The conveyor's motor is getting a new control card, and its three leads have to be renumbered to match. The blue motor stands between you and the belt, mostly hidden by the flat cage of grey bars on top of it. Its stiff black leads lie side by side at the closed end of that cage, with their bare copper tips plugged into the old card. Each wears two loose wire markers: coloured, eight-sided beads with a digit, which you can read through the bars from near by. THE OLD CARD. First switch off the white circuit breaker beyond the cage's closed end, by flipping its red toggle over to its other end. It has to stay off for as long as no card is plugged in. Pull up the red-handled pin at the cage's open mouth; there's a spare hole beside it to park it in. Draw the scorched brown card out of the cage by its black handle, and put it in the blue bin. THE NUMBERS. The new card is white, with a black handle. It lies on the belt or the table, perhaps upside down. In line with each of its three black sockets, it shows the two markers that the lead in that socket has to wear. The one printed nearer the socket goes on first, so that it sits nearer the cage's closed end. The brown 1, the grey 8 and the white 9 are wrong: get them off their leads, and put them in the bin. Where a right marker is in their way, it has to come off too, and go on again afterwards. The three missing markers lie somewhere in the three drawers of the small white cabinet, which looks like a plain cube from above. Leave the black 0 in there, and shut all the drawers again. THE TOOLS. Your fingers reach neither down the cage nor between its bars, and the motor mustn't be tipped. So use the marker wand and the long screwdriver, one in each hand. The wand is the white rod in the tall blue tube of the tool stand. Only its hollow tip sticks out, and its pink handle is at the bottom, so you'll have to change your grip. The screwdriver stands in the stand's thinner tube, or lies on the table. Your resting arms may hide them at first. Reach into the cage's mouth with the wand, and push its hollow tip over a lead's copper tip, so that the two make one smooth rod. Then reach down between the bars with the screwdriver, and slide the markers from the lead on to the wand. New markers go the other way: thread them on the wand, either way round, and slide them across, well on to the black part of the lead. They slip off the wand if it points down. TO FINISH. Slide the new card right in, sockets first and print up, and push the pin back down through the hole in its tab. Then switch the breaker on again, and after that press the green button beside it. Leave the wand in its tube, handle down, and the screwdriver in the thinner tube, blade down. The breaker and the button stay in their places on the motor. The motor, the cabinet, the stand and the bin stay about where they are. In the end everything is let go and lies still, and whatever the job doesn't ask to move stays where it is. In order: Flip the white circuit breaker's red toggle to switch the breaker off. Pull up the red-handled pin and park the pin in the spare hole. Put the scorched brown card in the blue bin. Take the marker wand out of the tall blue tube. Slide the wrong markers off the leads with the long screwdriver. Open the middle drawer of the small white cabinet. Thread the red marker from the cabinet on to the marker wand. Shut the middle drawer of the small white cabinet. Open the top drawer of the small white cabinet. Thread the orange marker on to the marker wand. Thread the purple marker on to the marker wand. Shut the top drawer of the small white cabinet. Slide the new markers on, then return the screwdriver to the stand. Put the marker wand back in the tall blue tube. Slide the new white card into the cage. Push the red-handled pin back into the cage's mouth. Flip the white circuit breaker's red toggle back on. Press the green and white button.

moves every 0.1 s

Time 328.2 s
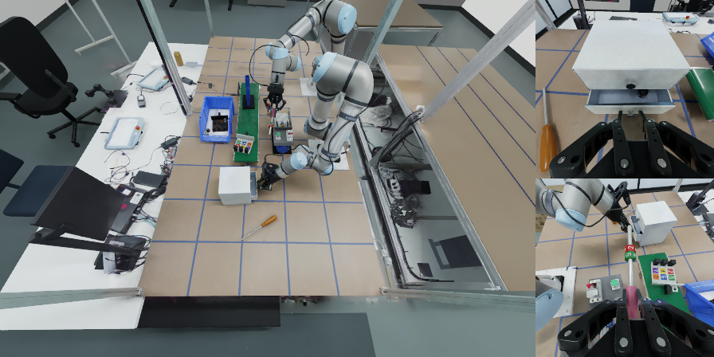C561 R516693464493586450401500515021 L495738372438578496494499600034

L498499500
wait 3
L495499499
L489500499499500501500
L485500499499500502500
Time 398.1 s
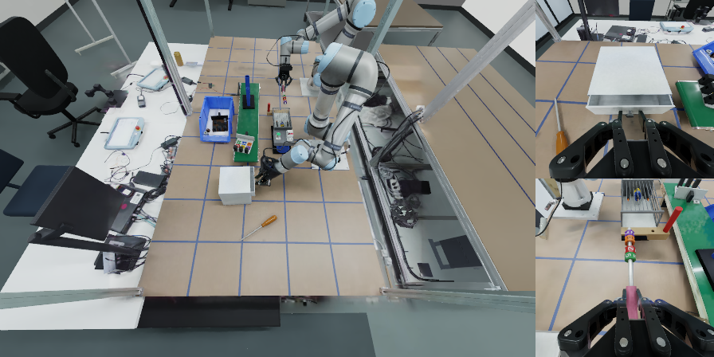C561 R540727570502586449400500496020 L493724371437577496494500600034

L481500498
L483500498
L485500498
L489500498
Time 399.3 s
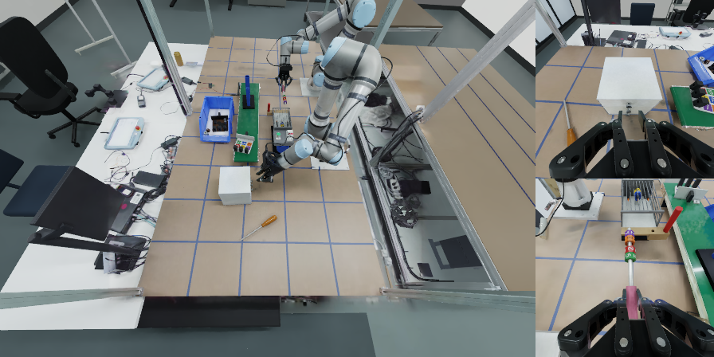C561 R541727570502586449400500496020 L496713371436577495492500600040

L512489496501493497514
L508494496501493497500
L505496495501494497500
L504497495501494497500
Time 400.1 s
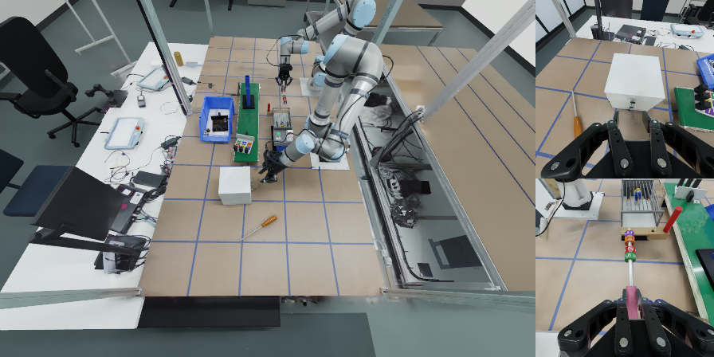C561 R541727570502586449400500496020 L499711369441580491482498598048

L500498499
L500498499
hold
hold
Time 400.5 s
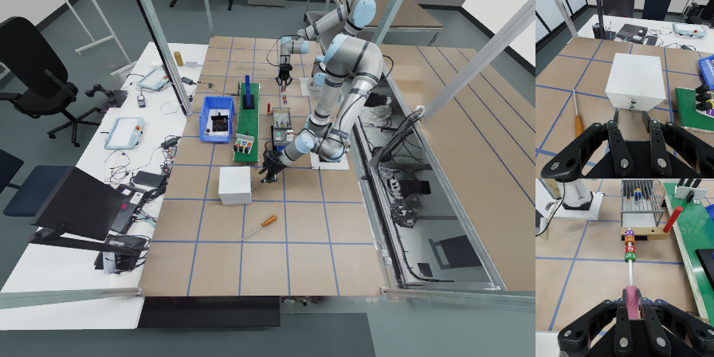C561 R541727570502586449400500496020 L499711369442581490481499598048

L504507486501497499500
L515528452502488495500
L533556411504477489500
L532553417504478490500
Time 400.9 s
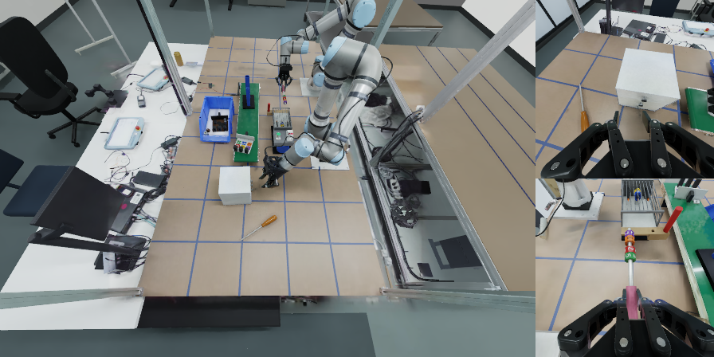C561 R541727570502586449400500496020 L500714363444582487476499597048

L548573395505471487500
L539557421504478490500
L549567414504475489500
L546561427504478490500
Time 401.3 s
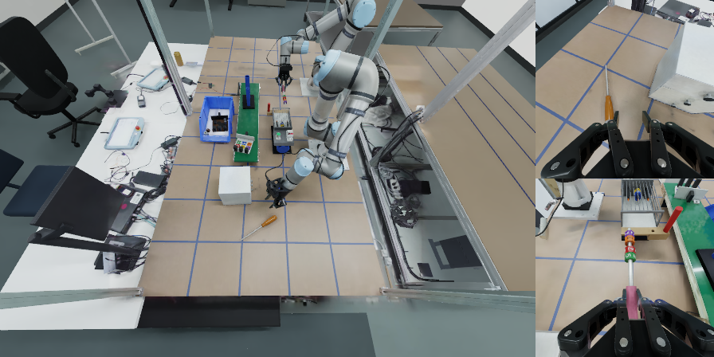C561 R541727570502586449400500496020 L511730338457588479454499589048

L536547445503483492500
L525532465502489495500
L514519481501494497500
L507510491501497499500
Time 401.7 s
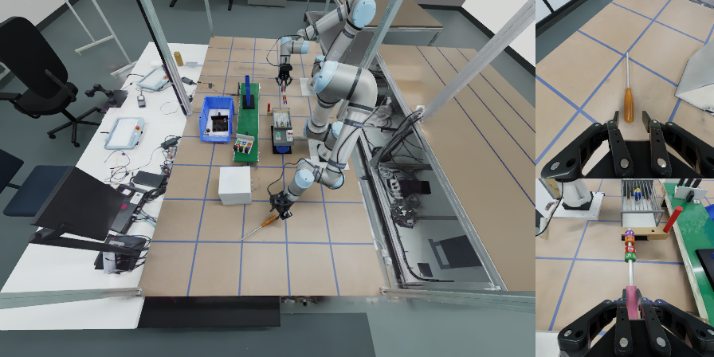C561 R541727570502586449400500496020 L518739328465590476444500583048

L504506496
L502504498
L501503499
hold
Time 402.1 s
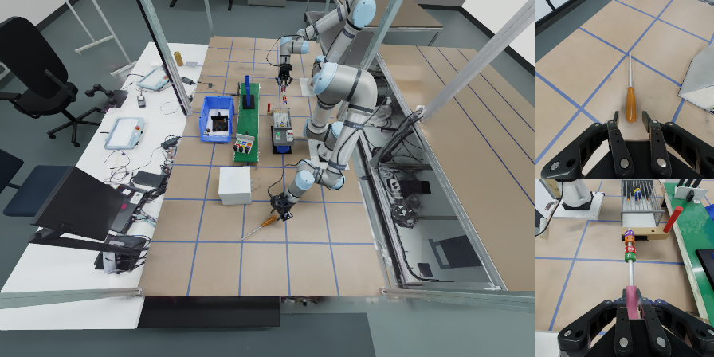C561 R541727570502586449400500496020 L519740327465591476443500582048

hold
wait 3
L498504500
L495510499
L494514499
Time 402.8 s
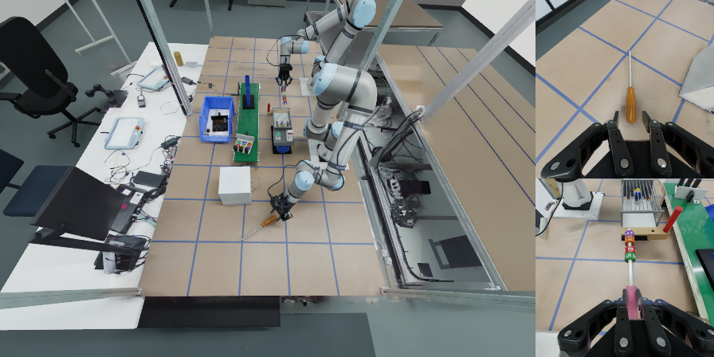C561 R541727570502586449400500496020 L519741327465591476443499582048

L492517499
L494515499
L494515499
L494514499500501499500
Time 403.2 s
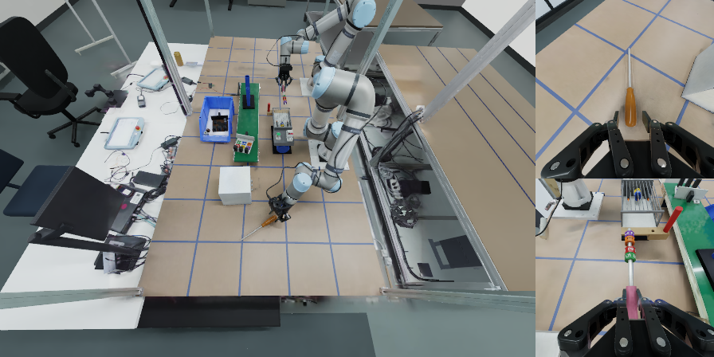C561 R541727570502586449400500496020 L517745326465591476443499582048

L494514498
L495510499
L496510498
L496509499
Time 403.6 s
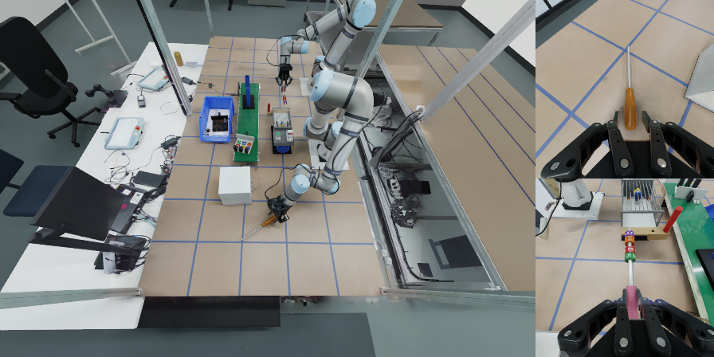C561 R541727570502586449400500496020 L516748326465591477444500583048

L496509498
L497509498
L497507499
L498507499
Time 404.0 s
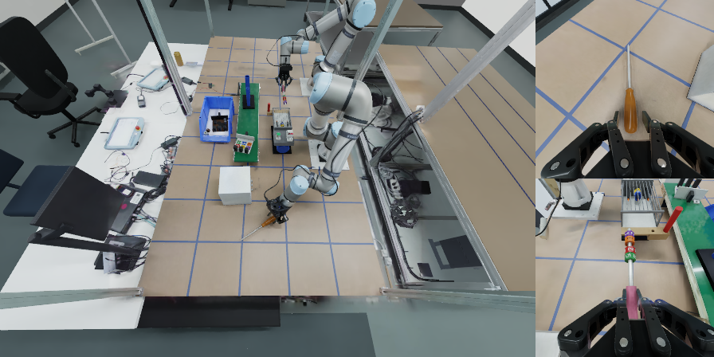C561 R541727570502586449400500496020 L515750326465591477444500583048

L498507499
L498506499
L498506499
L498506499
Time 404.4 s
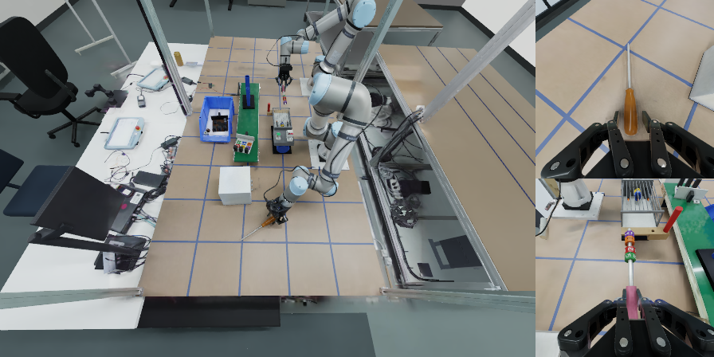C561 R541727570502586449400500496020 L515751325465591477444500583048

L498505499
L498505499
L498504499
L498504499
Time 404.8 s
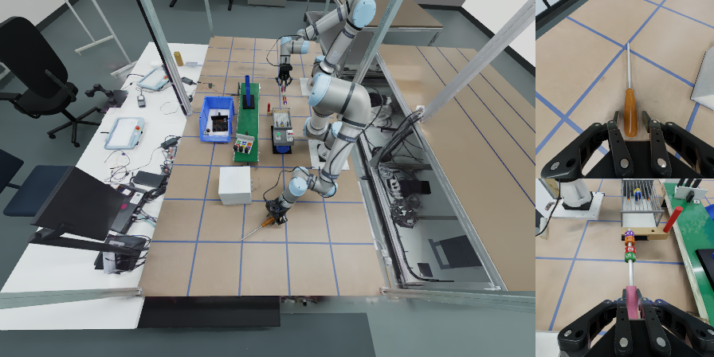C561 R541727570502586449400500496020 L514752325465591477444500583048

L498504499
L498504499
L498504499
L499504499
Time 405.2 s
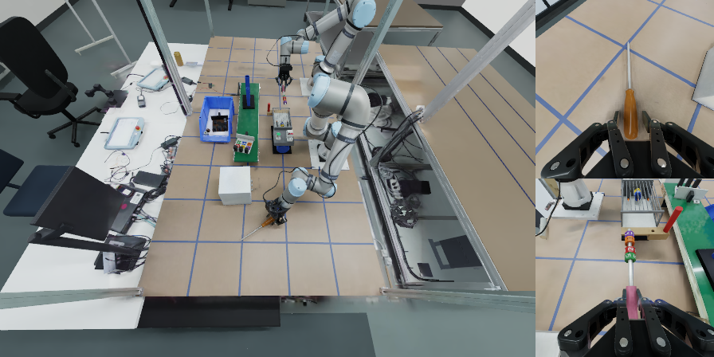C561 R541727570502586449400500496020 L514753325465591477444500583048

L499504499
L499504499
L499504499
L499504499
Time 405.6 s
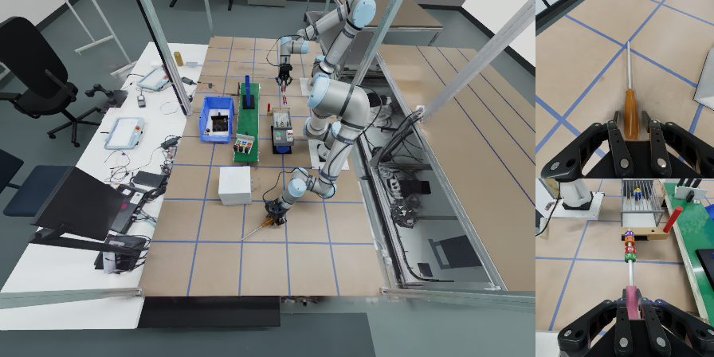C561 R541727570502586449400500496020 L513754325465591477444500583048

L499503499
L499502499
hold
hold
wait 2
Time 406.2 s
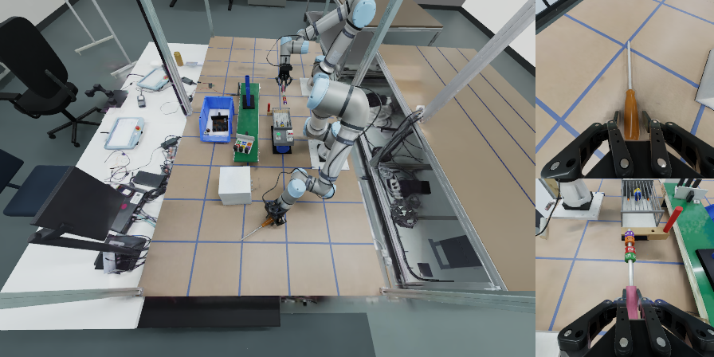C561 R541727570502586449400500496020 L513755324465591477444500583048

L500500500500500500460
L500500501500500500460
L500500501500500500460
hold
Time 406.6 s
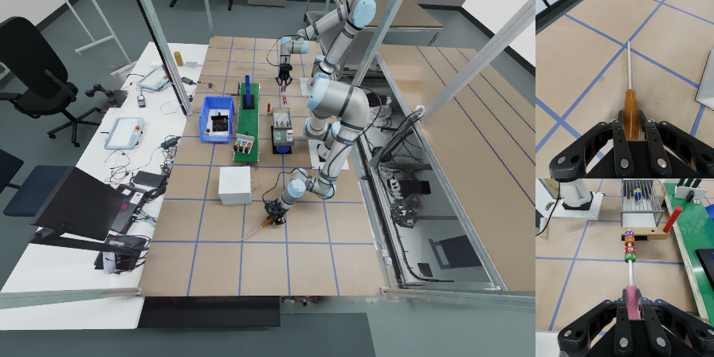C561 R541727570502586449400500496020 L513755324465591477444500583034

L500500500500500500465
L500500500500500500472
L500500500500500500472
L500500500500500500472
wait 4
L500487500
L500474501
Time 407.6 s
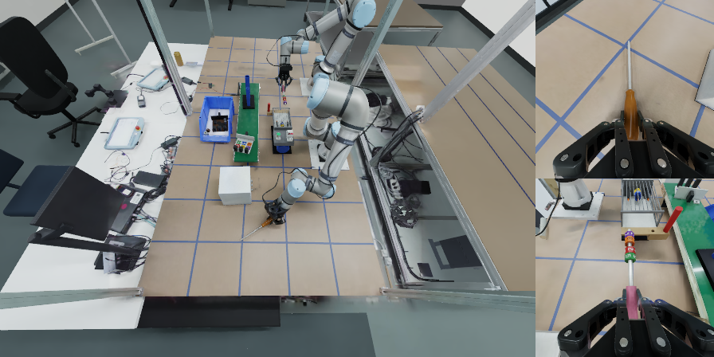C561 R541727570502586449400500496020 L513755324465591477444500583027

L501466503501500499490
L501462504502499498490
L502456512506498494490
L503452519509497491490
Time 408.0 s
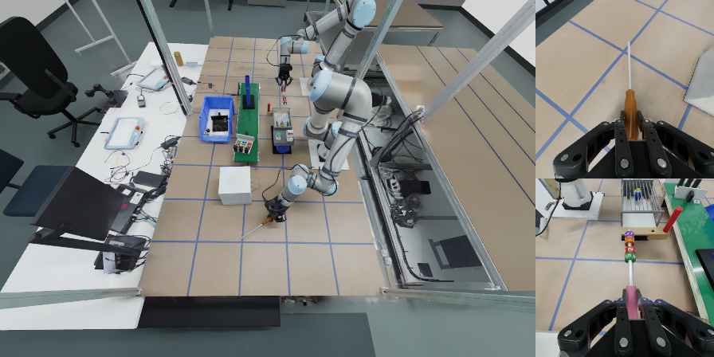C561 R541727570502586449400500496020 L513746326468592479443499582027

L505442529514496486490
L507433536518495483490
L508427542520494480490
L509422546522494478490
